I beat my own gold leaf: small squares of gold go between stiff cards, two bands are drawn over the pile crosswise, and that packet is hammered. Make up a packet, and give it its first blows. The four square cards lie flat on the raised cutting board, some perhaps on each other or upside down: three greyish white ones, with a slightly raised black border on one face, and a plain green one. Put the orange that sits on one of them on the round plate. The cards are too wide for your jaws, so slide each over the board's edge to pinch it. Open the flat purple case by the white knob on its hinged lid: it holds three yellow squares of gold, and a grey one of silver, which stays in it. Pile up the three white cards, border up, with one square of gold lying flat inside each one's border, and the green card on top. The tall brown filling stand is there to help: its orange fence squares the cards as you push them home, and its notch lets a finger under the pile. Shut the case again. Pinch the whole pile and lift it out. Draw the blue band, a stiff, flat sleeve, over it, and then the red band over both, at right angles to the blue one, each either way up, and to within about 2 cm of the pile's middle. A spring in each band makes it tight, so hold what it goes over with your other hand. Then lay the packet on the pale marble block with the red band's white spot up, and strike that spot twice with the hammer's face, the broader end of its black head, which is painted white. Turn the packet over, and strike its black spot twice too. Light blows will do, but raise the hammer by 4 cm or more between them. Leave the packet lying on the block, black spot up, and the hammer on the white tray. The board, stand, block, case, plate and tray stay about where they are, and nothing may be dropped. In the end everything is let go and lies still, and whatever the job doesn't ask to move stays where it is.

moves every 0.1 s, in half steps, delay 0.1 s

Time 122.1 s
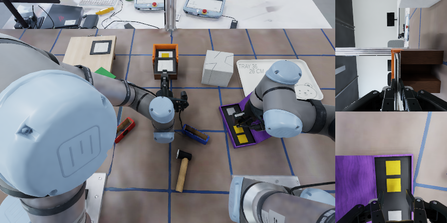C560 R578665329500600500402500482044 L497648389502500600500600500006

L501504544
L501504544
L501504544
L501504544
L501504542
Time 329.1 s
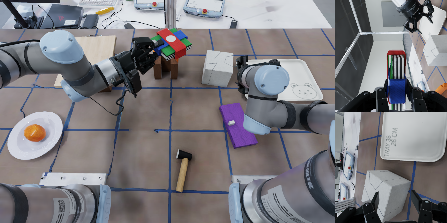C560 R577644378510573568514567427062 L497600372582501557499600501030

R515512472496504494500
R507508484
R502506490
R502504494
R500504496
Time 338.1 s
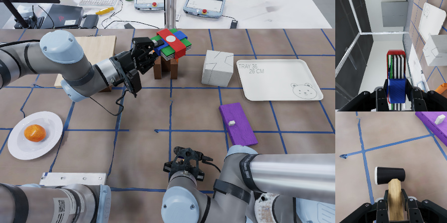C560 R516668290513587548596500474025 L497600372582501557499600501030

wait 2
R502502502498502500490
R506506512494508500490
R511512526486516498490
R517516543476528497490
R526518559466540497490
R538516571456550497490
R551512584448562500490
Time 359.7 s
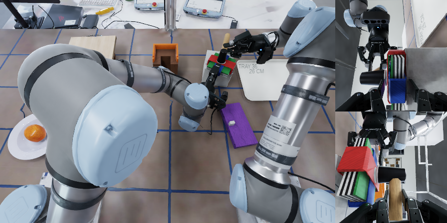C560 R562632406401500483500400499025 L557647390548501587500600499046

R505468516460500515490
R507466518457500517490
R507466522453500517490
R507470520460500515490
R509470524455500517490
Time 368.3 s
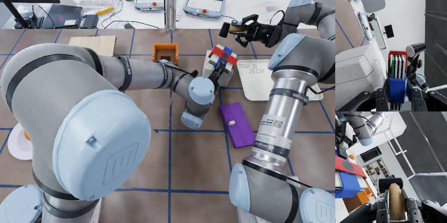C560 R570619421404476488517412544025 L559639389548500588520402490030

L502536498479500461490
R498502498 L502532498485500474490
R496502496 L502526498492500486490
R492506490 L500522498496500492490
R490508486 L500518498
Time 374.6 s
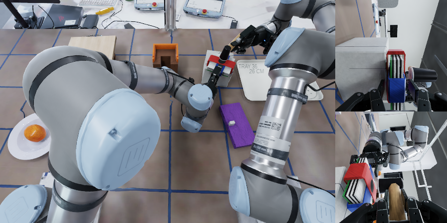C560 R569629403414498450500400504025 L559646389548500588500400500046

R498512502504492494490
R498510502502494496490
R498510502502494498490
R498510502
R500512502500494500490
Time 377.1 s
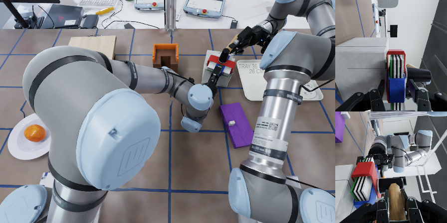C560 R568632403417501444497400502025 L559646389548500588500400500046

hold
hold
hold
R502502500500500500514
R502502500500500500509
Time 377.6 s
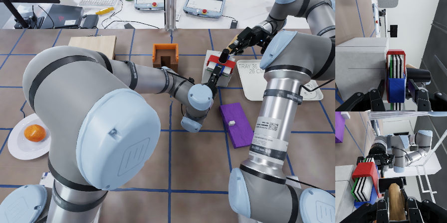C560 R568632403417501444497400502025 L559646389548500588500400500046

R502500500500500500509
R502500500500500500509
R502500500500500500509
hold
hold
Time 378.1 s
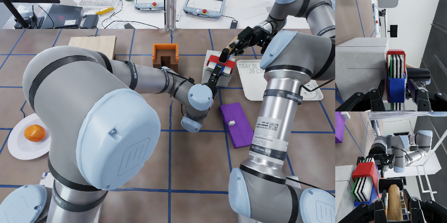C560 R568632403417501444497400502034 L559646389548500588500400500046

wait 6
R498502500500502500500
R498502502500506500500
R496502502502514500500
R494498504502522500500
R492496506504528500500
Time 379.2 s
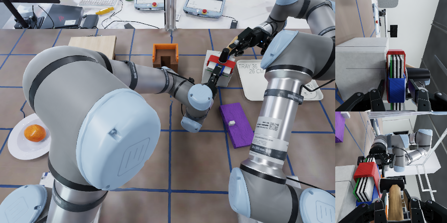C560 R568633403416501446497400503034 L559646389548500588500400500046

R492496506504532502500
R494496506504526502500
R494496504504528502500
R492496506504530502500
R494496504502524500500
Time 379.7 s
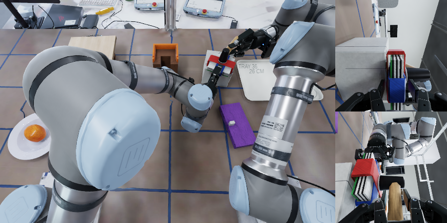C560 R567633404409501459498400502034 L559646389548500588500400500046

R494496504502528500500
R494498506502530500500
R494498504502524502500
R494498504504526502500
R494498506504526502500
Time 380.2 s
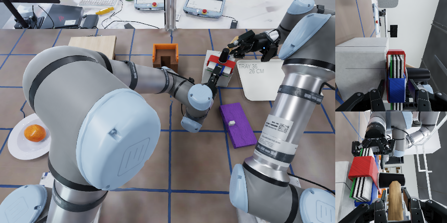C560 R566633404404500472499400501034 L559646389548500588500400500046

R494496504504524502500
R496496504504522500500
R496496504502516500500
R498496502502510500500
R498496502
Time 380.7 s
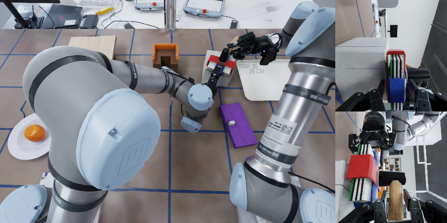C560 R566633405401500483500400500034 L559646389548500588500400500046

R500496500
R500496500
hold
hold
hold
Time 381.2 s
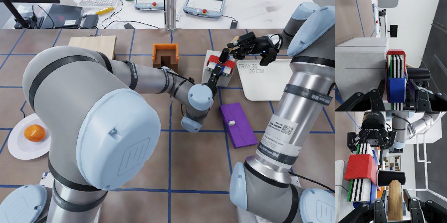C560 R565633405401500485500400500034 L559646389548500588500400500046

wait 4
R500498500
hold
R500496500
R500496500500500500466
R500498500500500500466
R500498500500500500466
hold
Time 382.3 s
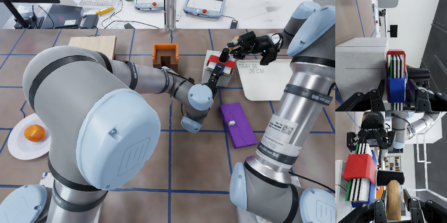C560 R566632405401500485500400499030 L559646389548500588500400500046

R500500500500500500475
R500500500500500500475
R500500500500500500475
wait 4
R498496500494496504490
R498492500488494508490
R500484502479494515490
R504480506473496521490
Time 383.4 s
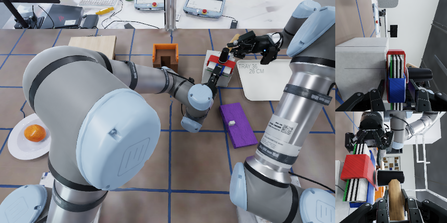C560 R565631405401498484501400501025 L559646389548500588500400500046

R508472512465496527490
R511468516461498531490
R515466521457498533490
R517466523457500533490
R517468523459500531490
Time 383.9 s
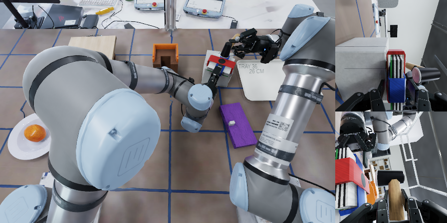C560 R567627407403482484515403519025 L559646389548500588500400500046

R517472523463500527490
R513480518471500521490
R511486516477500517490
R508494510486500512490
R504498506490500508490
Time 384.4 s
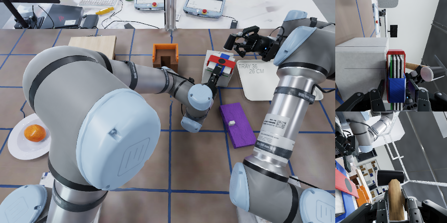C560 R569622410406468488527410535025 L559646389548500588500400500046

R502500502494500504490
hold
hold
hold
R500504500
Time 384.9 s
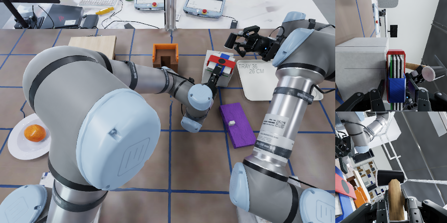C560 R569622410407465490529412538025 L559646389548500588500400500046

hold
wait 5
R500500502500496500490
R498500502500492498490
R494508496512492490490
R488516488523494483490
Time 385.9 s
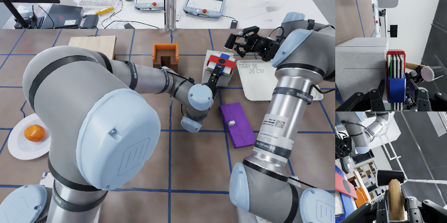C560 R569622410407465488528412538025 L559646389548500588500400500046

R489520484527496481490
R485522479535498475490
R485528477539500473490
R485526481537500475490
R487530482539500473490
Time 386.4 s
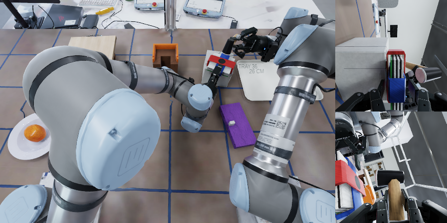C560 R567626408404477482518405526025 L559646389548500588500400500046

R487532482541500471490
R489530484537500475490
R488532486541500473490
R488536486543502473490
R490532490537502475490
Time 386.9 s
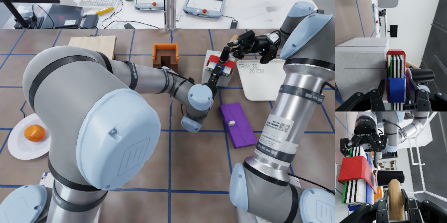C560 R566631405402494479504400506025 L559646389548500588500400500046

R494522492529502481490
R496516496518500489490
R500504502500500502490
R504492506482500513474
R504488506475500517474
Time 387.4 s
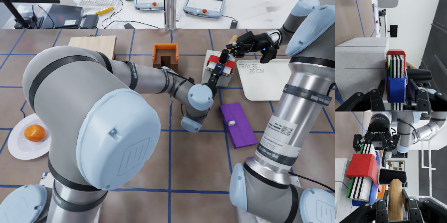C560 R565633404402505479496400494027 L559646389548500588500400500046

R508478510467500523474
R510468514461500527490
R512466514465500525490
R513464518461500527490
R515462521459502527490
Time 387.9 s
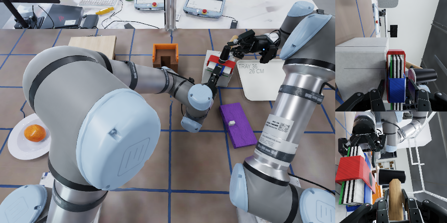C560 R566630406403490479508401511026 L559646389548500588500400500046

R515466521463502525490
R517466523461502527490
R519464527459500529490
R517470525463500525490
R513476518473500519490
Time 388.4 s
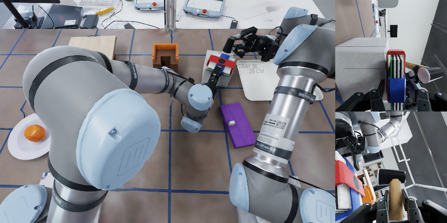C560 R568625409405473483521407530026 L559646389548500588500400500046

R508486512484500511490
R500500500502500498490
R492514488518500487490
R489518484525500483490
R487522480535502477490
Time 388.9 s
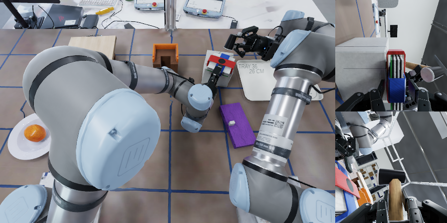C560 R569624410406468484524410536026 L559646389548500588500400500046

R485526479539502473490
R487526482537502475490
R487530482539502473490
R489532482541502471490
R491530484537500475490
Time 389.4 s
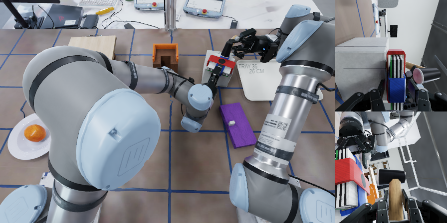C560 R566628407403484480513402518026 L559646389548500588500400500046

R490532486539500473490
R490536486541500473490
R492532490537500475490
R494522492529502481490
R496514496520502489490
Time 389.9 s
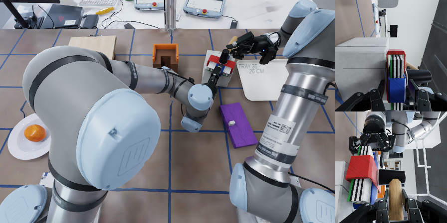C560 R565633404402501479499400499026 L559646389548500588500400500046

R500504502500500502490
R504492506484500513474
R504488506475500517474
R508478512467500523474
R510468514461500527490
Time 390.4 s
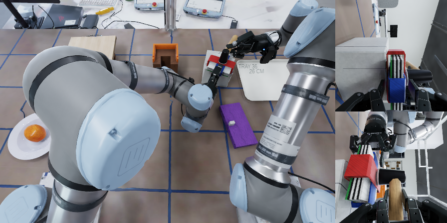C560 R565632405402500479500400499026 L559646389548500588500400500046

R510468514465500525490
R511464518461502527490
R513462520459502527490
R513466520463502525490
R517466523461500525490 L498498498
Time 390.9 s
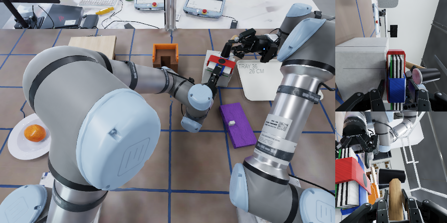C560 R566627407403483480513403519026 L559646389548500588500400500046

R517468525463500525490 L498498496
R517470525463500525490 L496498494
R517476523473500519490 L492494488
R515482519482502513490 L491490484
R512488514490502508490 L491490484
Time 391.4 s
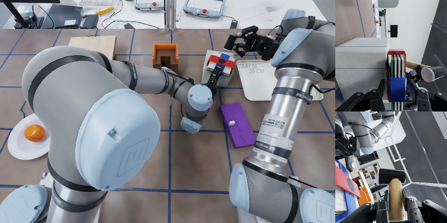C560 R569623410406468485525410536026 L559647388548500588500400500046

R514490512494502504490 L491490482
R516492515 L491490482
R516492515 L491490482
R516492515 L491490484
R514492512 L491492484
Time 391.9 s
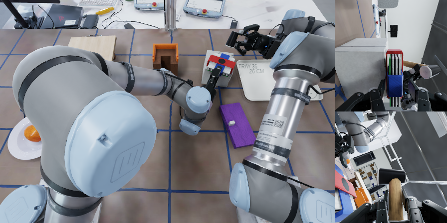C560 R570622412407466486527412539026 L557646386548500588500400500046

R514492512 L491492484
R514494512 L492492486
R512494512 L492492486
R512494510 L494492488
R510494510 L494492488
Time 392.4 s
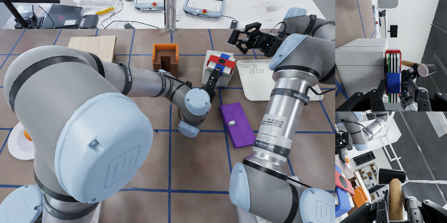C560 R572621414407466486527412539026 L556645383548500588500400500046

R510496508 L494492490
R508496506 L494492490
R508496504 L494494492
R506496504 L496494492
R506496504 L496494492
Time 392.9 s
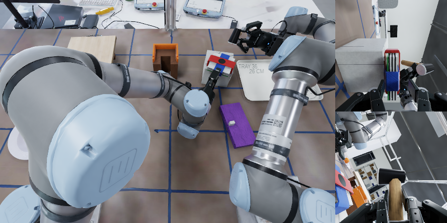C560 R573620415407466486527412539026 L555644382548500588500400500046

R506498504 L496494492
R506498504 L496494492
R504498504 L496494492
R504498502 L496494494
R504498502 L496494494
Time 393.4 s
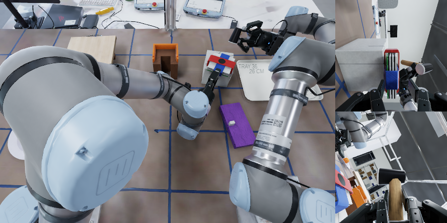C560 R574620416407466486527412539026 L555644381548500588500400500046

R504498502 L496494494
L496494494
L496494494
L498494496
L498496496
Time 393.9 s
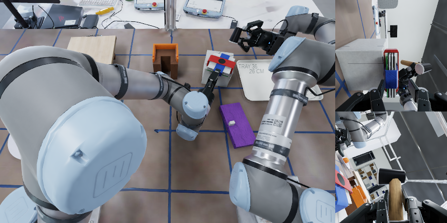C560 R574620416407465487527412539026 L554644380548500588500400500046

L498496498
L498496498
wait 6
R500500502
R504498514494508498490
R511496530486516496490
R522496551474530491490
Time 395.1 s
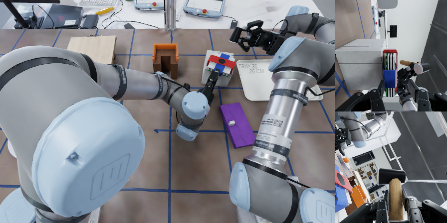C560 R574620416407466488527412540026 L554643380548500588500400500046

R538498569462542489490
R553502584450552484490
R573514594441560482490
R595530597431566478490
R617548592421572475490
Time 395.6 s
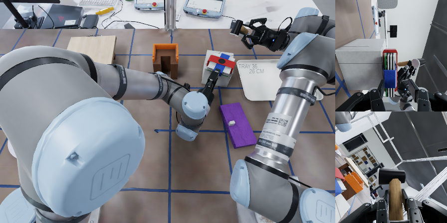C560 R580621427405472515532420550026 L554643380548500588500400500046

R638570576413574473490
R654590553407576473490
R667608523401576473490
R674622490399574473490
R676632452397568475490
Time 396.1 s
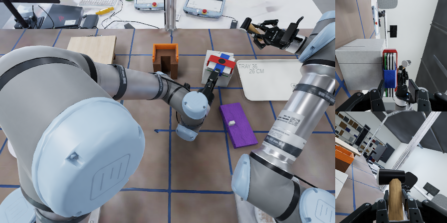C560 R600632438418501557546442567026 L554643380548500588500400500046

R671634415397562477490
R660630383399556479490
R645620361405550479490
R625606346411544481490
R605590343420536485490
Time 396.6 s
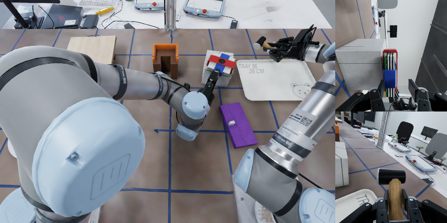C560 R625652427441544568563473572026 L554643380548500588500400500046

R585572353430530488490
R564554372444524490490
R545534403458516493490
R528520437474510495490
R515508462486506498490
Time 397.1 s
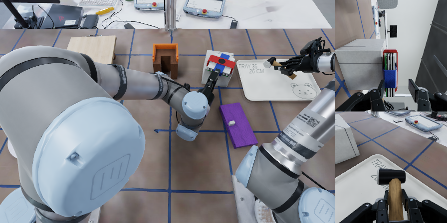C560 R637663407454569556573493568026 L554643380548500588500400500046

R509502480492504500490
R504498490
R502496496
R502496498
hold
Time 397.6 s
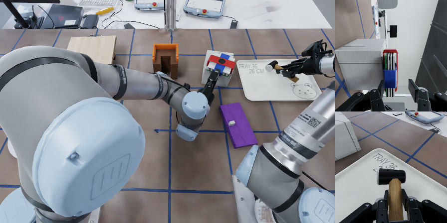C560 R638664403456572553574496567026 L554643380548500588500400500046

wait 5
R500504500
R500508500
R500518500
R500526500
R498536500
R498542500
